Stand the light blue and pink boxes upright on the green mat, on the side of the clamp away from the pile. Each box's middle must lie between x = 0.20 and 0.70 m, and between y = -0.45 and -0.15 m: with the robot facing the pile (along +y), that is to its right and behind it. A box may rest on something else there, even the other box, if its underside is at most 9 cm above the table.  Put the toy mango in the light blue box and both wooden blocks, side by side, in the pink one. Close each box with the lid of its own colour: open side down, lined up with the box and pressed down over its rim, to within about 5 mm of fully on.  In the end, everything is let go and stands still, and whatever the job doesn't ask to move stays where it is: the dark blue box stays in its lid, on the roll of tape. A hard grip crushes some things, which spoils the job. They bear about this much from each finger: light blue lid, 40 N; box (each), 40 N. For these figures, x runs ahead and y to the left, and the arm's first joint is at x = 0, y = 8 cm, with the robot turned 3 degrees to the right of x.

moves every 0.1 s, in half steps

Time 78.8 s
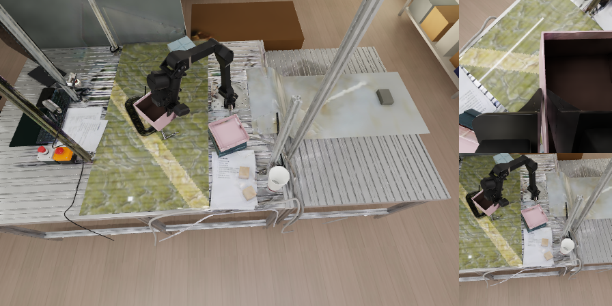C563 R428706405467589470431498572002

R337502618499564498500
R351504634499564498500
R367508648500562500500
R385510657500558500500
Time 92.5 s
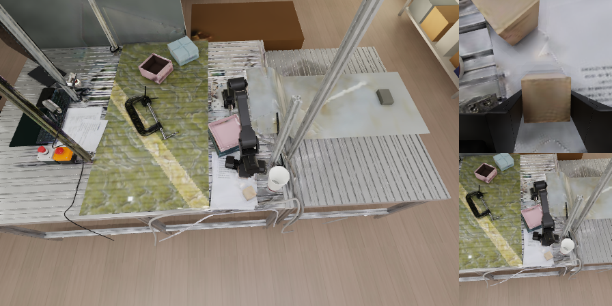C563 R520762357498598482401500513045

R474402488
R465376492
R468382502
R477420507
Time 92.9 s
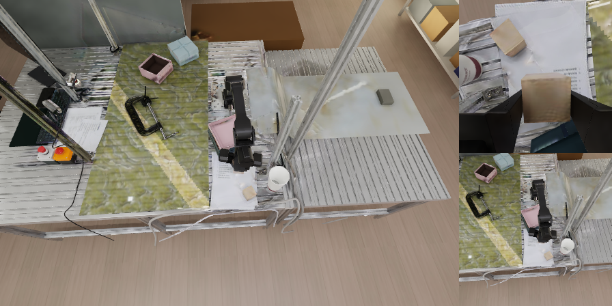C563 R513741356497598482401500514045

R491466504
R498494501
hold
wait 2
R495500498
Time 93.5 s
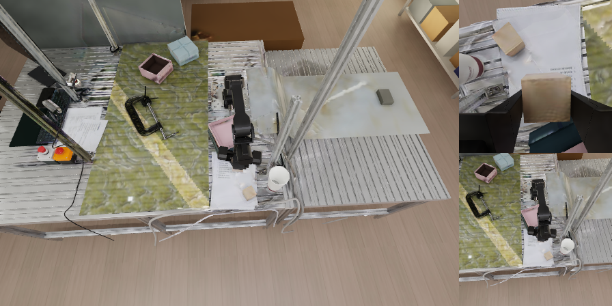C563 R513738357497598482401500513045

R480500496500504500490
R459500493500510500490
R437500493500516500490
R416498491498520501490
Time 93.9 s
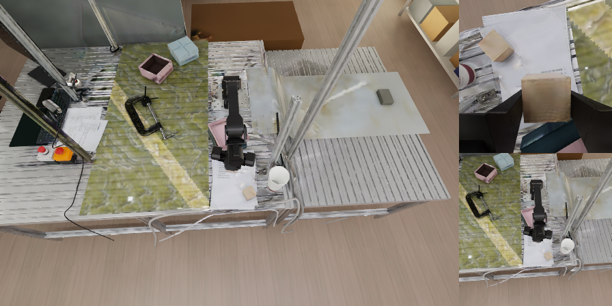C563 R503738355496598482402500521045

R395500495498524501490
R377502499498526501490
R359500508500530500490
R345500519500534500490
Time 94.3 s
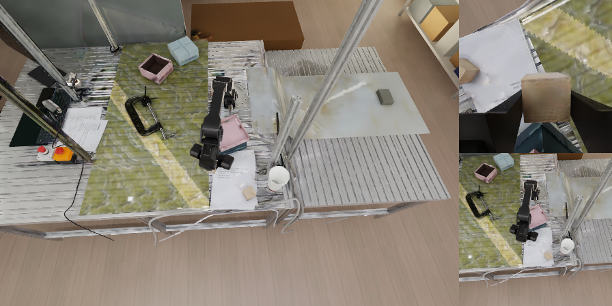C563 R478738356492598483408500540045

R333500531498538501490
R323502547498540501490
R316502566498542501490
R317500586498544501490
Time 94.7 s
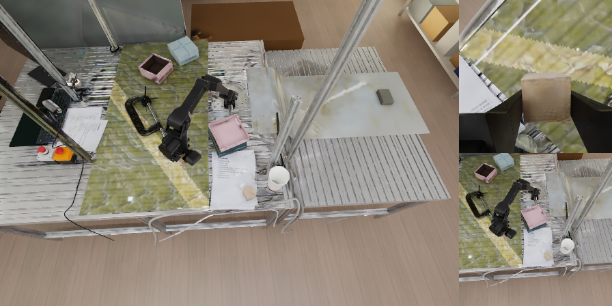C563 R442739367487598485423500564045

R318500605498546501490
R321502626498546501490
R329502647499548503490
R341500667499548503490
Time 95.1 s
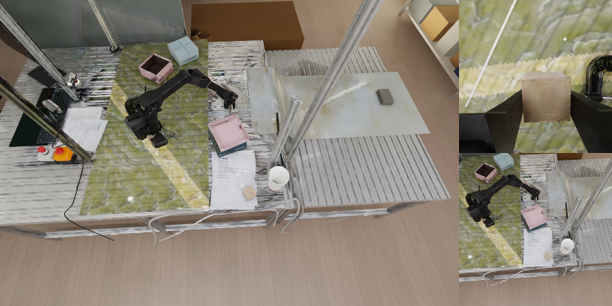C563 R407739394482598489448500586045

R357502682499548503490
R374502696499548503490
R393502707499548503490
R414500714499548503490
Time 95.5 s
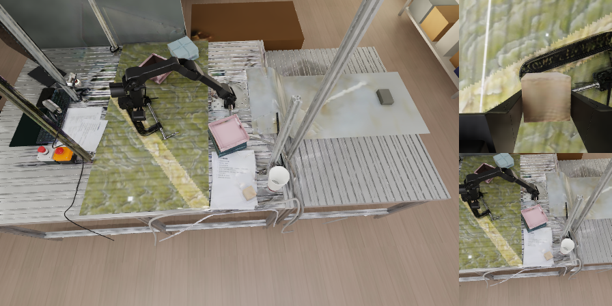C563 R383740434477597496480500598045

R437502716499546503490
R458502718501546502490
R478502713501544502490
R495502702501540502490
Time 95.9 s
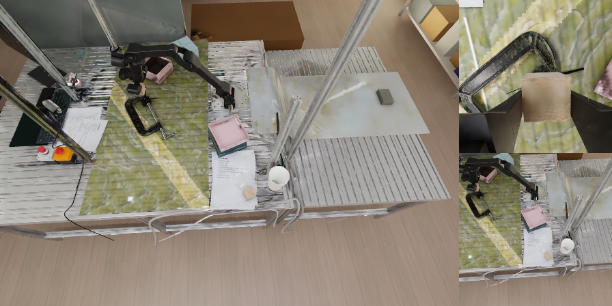C563 R376740477476597503511500599045

R512502692501538502490
R523502677501536502490
R533500662501532502490
R537502642500528500490
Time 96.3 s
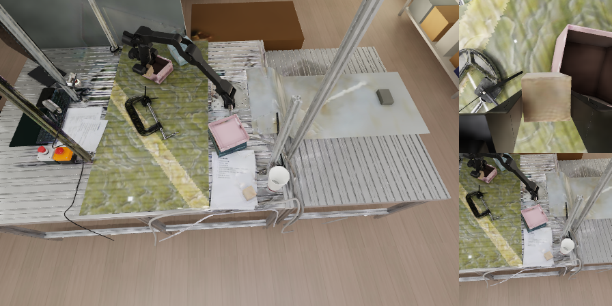C563 R381741511476597510535499594045

R539500623501526502490
R539502599501522502490
R535502577500516500490
R527498556500512500490
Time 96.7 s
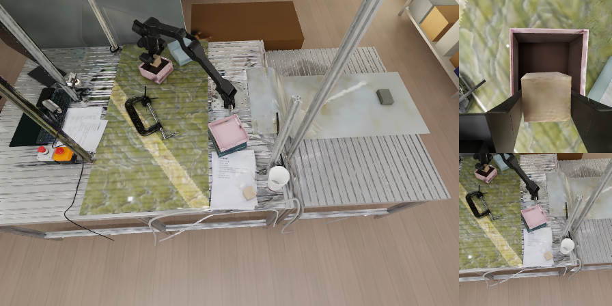C563 R388741530478597513548499588045

R515498531500506500490
R503500512
hold
hold
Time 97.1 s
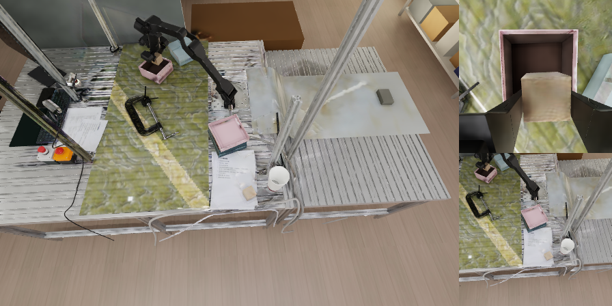C563 R389741533478597514549499587045

hold
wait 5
R496550502496500497490
R496644506492500488490
R502670504490500485490
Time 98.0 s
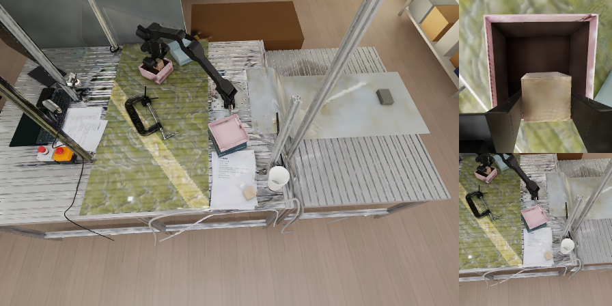C563 R389757533482598510549500587045

R504602500495500489490
R501520502
R499496503
hold
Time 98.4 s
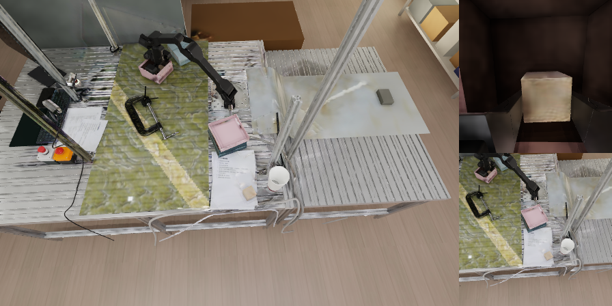C563 R390765533485598509549500587045

hold
hold
hold
R499500498500500500524
R500500500500500500524
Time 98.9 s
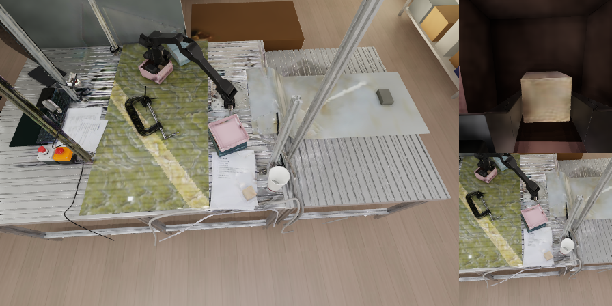C563 R390765533485598509549500587055

R500500500500500500523
hold
hold
hold
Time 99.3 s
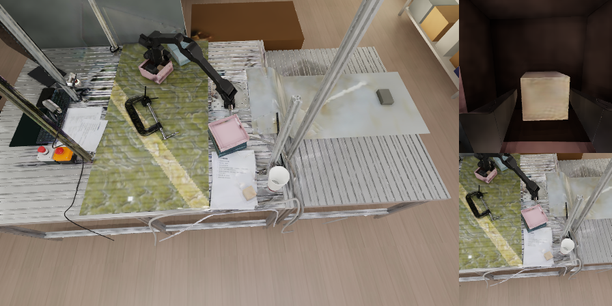C563 R390765533485598509549500587068

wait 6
R496452502503500505500
R498360501506500513500
R504330498510500515500
R505396496507500510500
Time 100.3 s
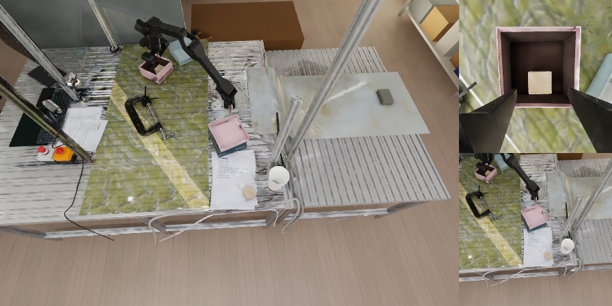C563 R390741533477597513549500587068

R502478499
R499506498
hold
hold
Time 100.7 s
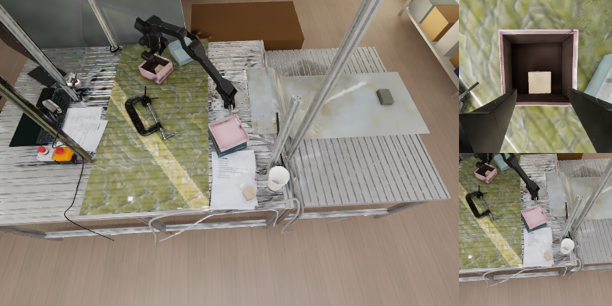C563 R389741533477597513549499587068

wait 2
R497502495
R488502479498494501500
R476502458498488501500
R462500434501480502500
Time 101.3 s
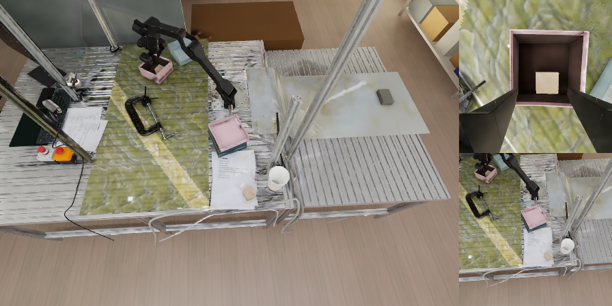C563 R386741528476596512544500590068

R452502410501474502500
R446506386499468503500
R446506364499464503500
R448508341499458503500
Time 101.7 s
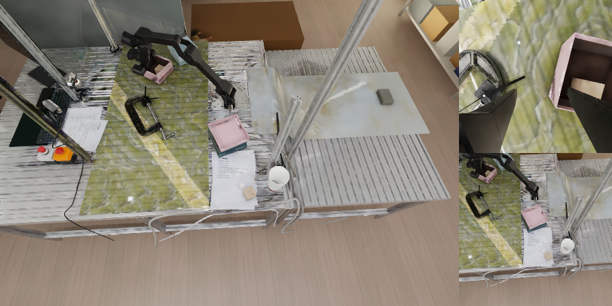C563 R376742504473596506523501597068

R454508320498454505500
R463508303498450505500
R478508287497446504500
R497506271497444504500
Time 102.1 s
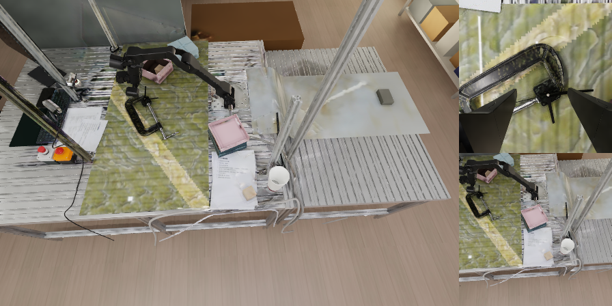C563 R369744463470595494487502599068

R518508261497442504500
R542510254497440504500
R567508251495436504500
R593510254495434504500
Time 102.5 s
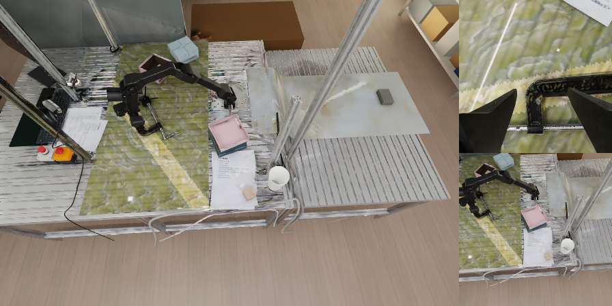C563 R379746414474594479447504585068

R620510260495434504500
R644508273495434503500
R667508289495436503500
R685506307495436503500
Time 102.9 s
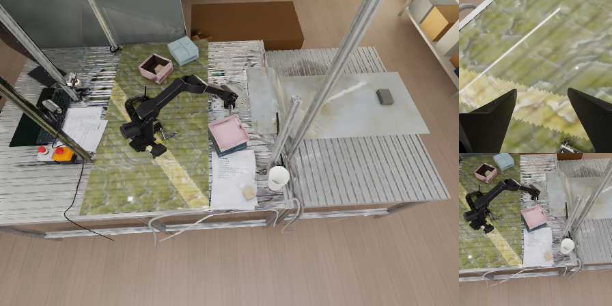C563 R408748369485593466415505552068

R701510328495436503500
R713506351492438502500
R720508377494440501500
R719506402494442501500
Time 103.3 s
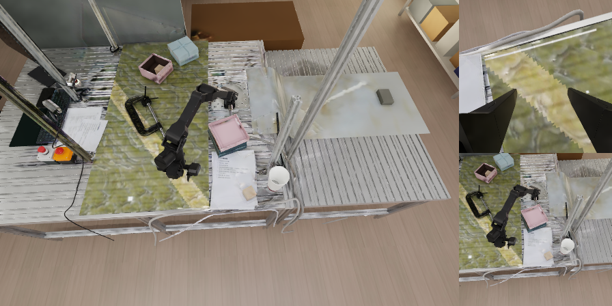C563 R451750341501591458401506512068

R717506425496444500500
R711506445496448500500
R700504464496452500500
R686508480496456500500
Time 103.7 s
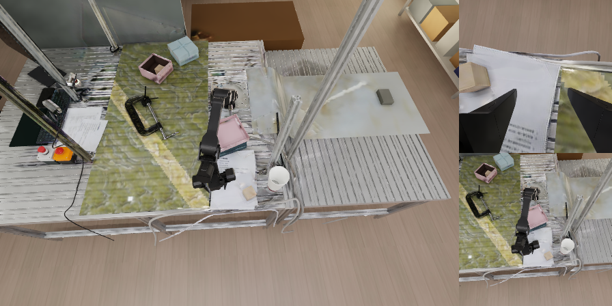C563 R493751330516589458403506476068

R665506492496462500500
R643504502497466499500
R622502508497470499500
R596502510497476499500
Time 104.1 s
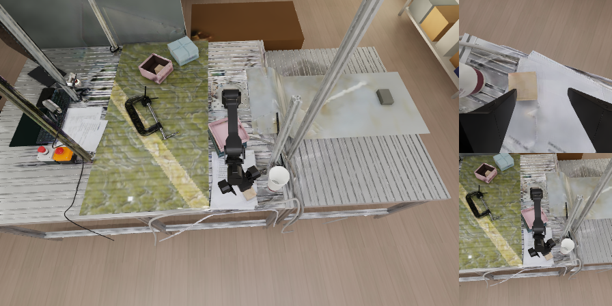C563 R520752331526588461411506454068

R566504508497484499500
R538500504497492499500
R514500502
hold
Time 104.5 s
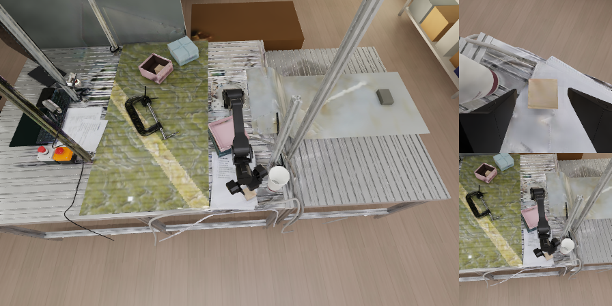C563 R527752331528588462414506449068

hold
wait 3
R499524498
R497568495
R498582496
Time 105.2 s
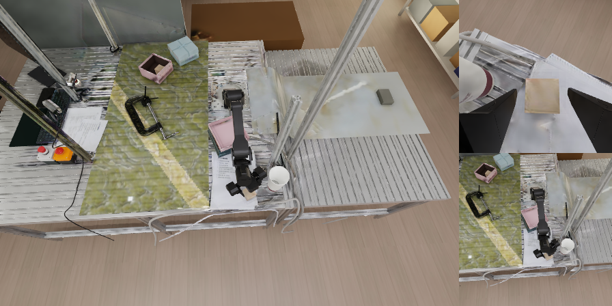C563 R527760331528588461414505449068

R500550500
R500512500
hold
hold
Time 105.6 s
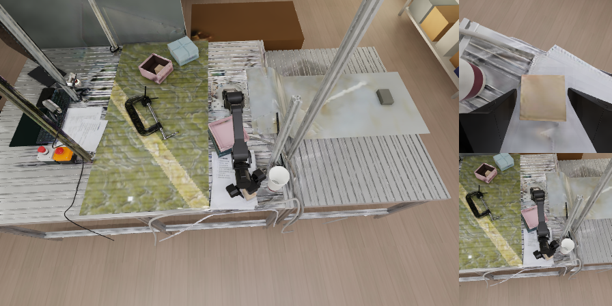C563 R527764331528588462414506449068

hold
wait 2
R500502500503500501460
R500502500501500502460
R500500500500500500460
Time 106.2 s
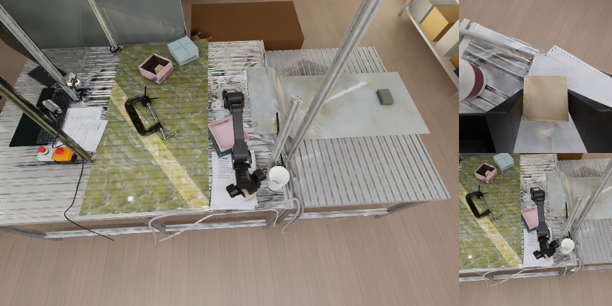C563 R527763331528588462414506449045

R498500501500500500460
R501502502500500500460
R500500500500500500460
hold
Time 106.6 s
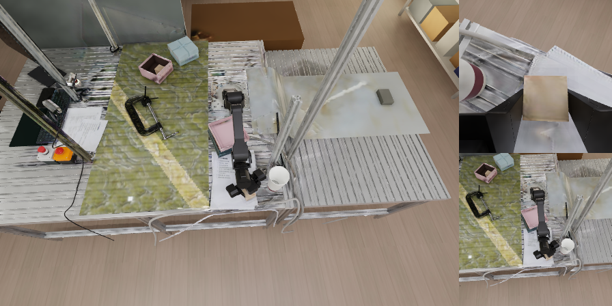C563 R527763331528588462414506449045

hold
hold
hold
R481470511
R447414537
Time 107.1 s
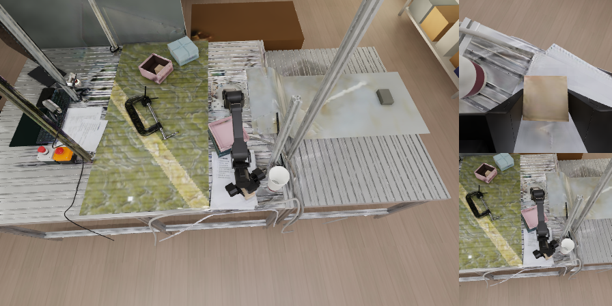C563 R524760333528588463414506450045

R437394544
R463436524
R495484507
R504500500
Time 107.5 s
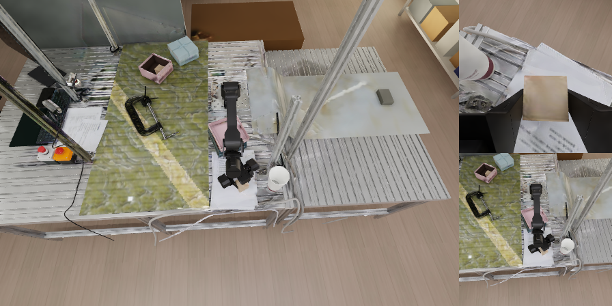C563 R518749337528588462414506449045

hold
hold
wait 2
R493498499
R477500498500506500490
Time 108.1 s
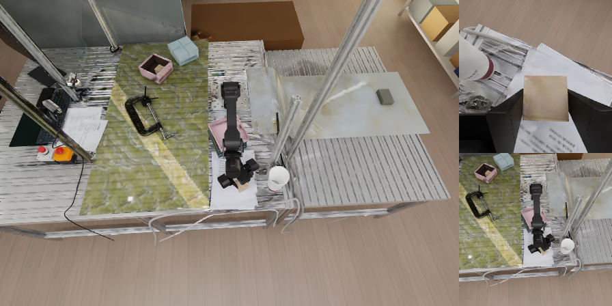C563 R517749337528588462414506450045

R447498492501514502490
R420498490501520502490
R392494487500528500490
R368498492500534500490
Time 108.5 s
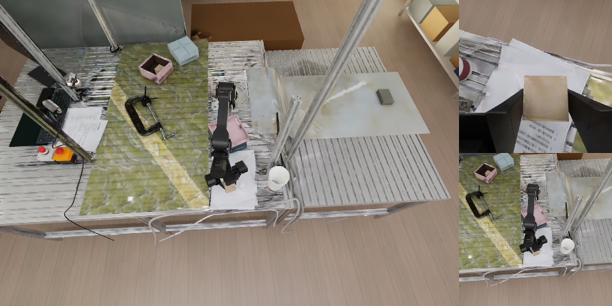C563 R500748335522588458407505464045

R345496501501538502490
R324496513501544502490
R306496526503548501490
R291496545503554501490
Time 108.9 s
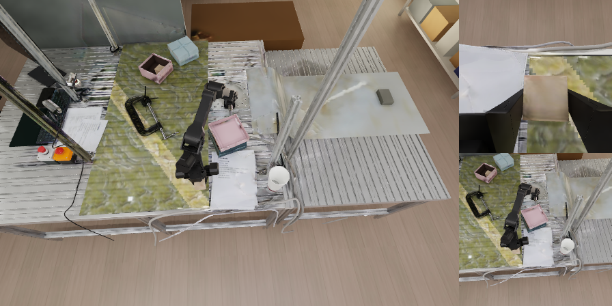C563 R464747339507589455400505494045

R283494566501556502490
R277492589501560502490
R275494614501562502490
R281494640501564502490
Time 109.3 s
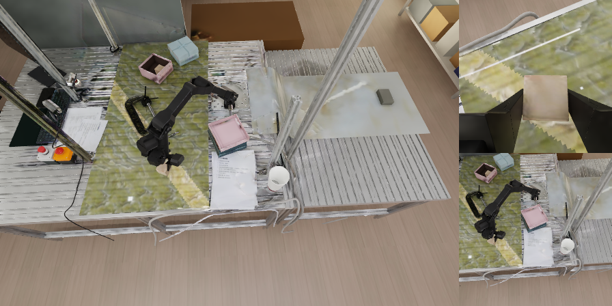C563 R419746359487589457407503536045

R290494667502566499490
R301490691500568500490
R320492713501568502490
R341492729503566501490
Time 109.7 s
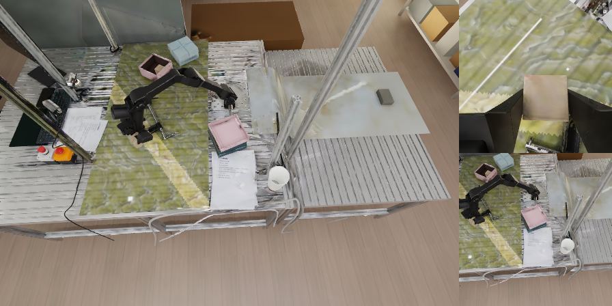C563 R381745398468589468433503574045

R366494744502566499490
R394492755500566500490
R422492759501566502490
R446492757503564501490
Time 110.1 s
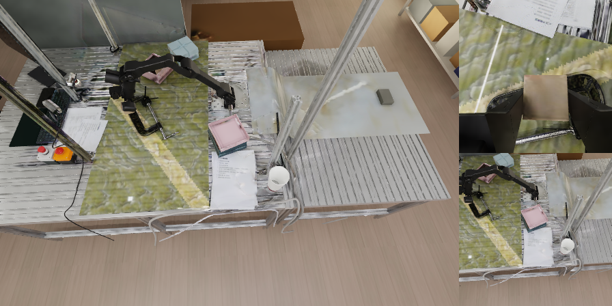C563 R361743449457589486473502596045

R472494751503560501490
R495494744500558500490
R515494730500554500490
R529492712501552502490
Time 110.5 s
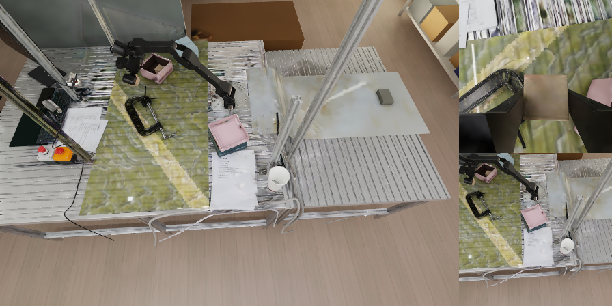C563 R361742497455589505513501599045

R540494689501546502490
R548496670502542499490
R550496645502536499490
R548496619500530500490
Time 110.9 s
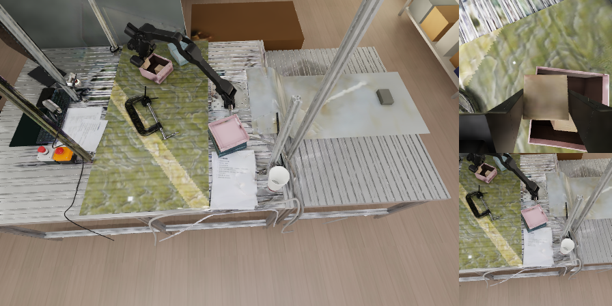C563 R371741529459589518540500592045

R542498593500524500490
R532498567500518500490
R519500535500510500490
R509498514
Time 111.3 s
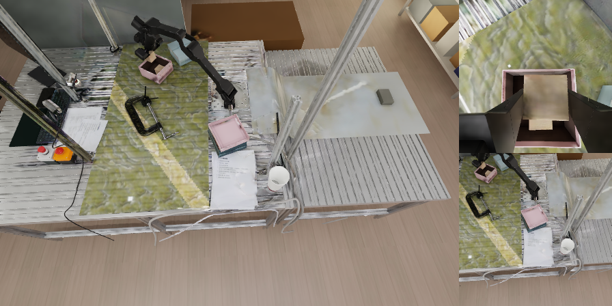C563 R376741541461589522549500587045

hold
hold
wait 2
R496514502
R493548503
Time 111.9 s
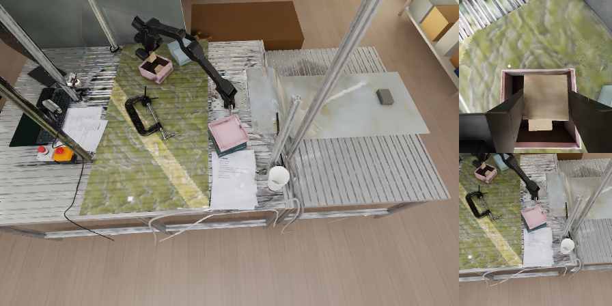C563 R376743541460589522549500587045

R491590504
R496612502
R504608498
R507576497
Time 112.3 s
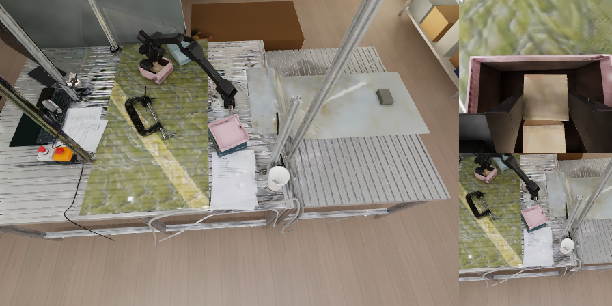C563 R376762541460589522549500587045

R504532498
R500506500
hold
R502504499
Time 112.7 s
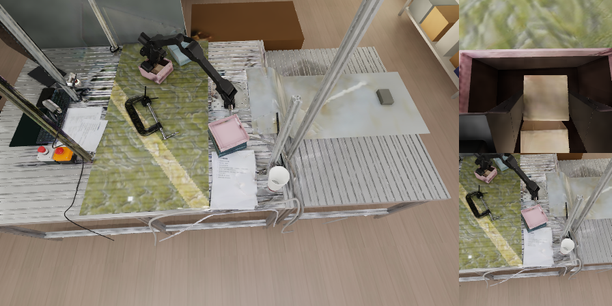C563 R376764541460589523549500587045

R502504499
R502504499
R502504499
R500502500500502500525
R500502500500502500525
R502504499500500500524
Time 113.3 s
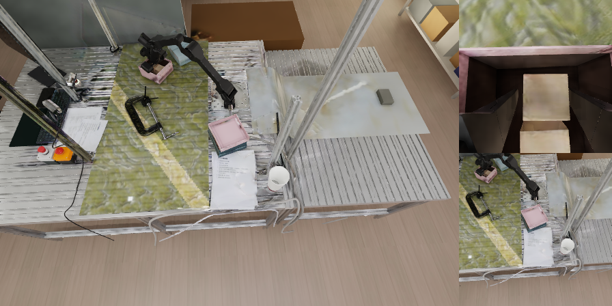C563 R377765541461589523550500587067

hold
R498496501
R498496501
hold
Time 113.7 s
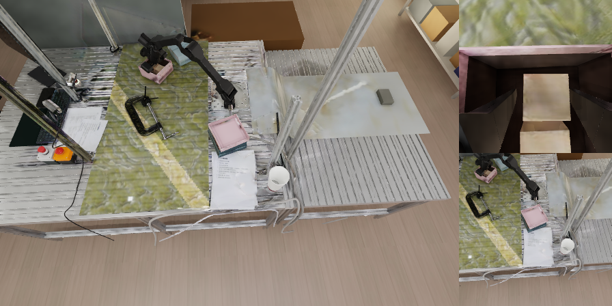C563 R377765541460589523550500587069

hold
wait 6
R498486501
R495450503
R495410503
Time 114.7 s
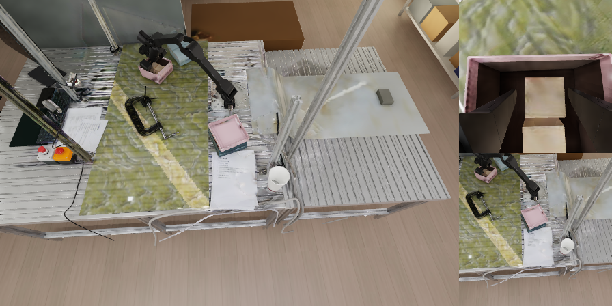C563 R376758541461589523550500587069

R500388500
R507396497
R508428494
R505468497
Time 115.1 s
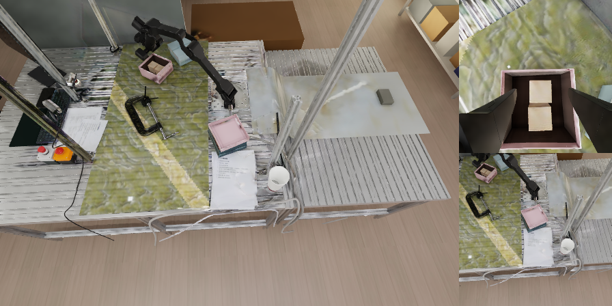C563 R377741541460589523550500587069

R500494500
hold
hold
hold
